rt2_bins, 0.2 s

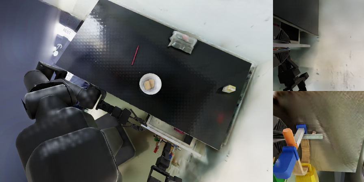R 334 -199 -126, 74 48 -47, -39 -25 -88, 10. L 250 -24 40, 54 -83 -14, -84 -55 0, 12. Camera 228 19 808, 11 19 -98, 87 -49 0

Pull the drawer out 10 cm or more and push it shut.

0 122 124 128 128 128 128 255 128 128 128 128 128 128 221
